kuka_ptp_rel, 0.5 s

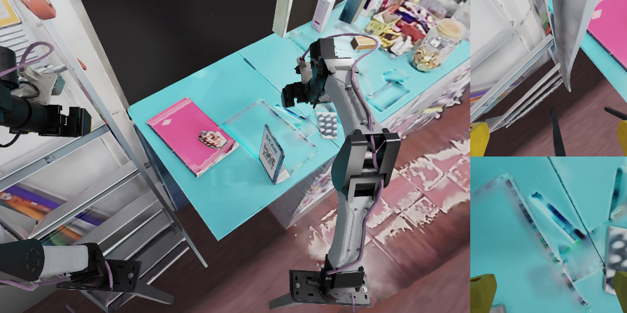R joints 7 127 122 -60 -3 -6, 525 -237 149, 42 10 -90, 23 -97 0, 88. L joints 13 77 98 -84 7 10, 274 357 300, 46 -1 -89, 2 -100 2, 94. Camera -90 -42 827, 50 1 -86, 5 -100 2

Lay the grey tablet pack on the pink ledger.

R: PTP_REL {A1 -4.89, A2 -3.16, A3 -12.55, A4 10.83, A5 -0.04, A6 0.88}
R: GRIP(93.6)
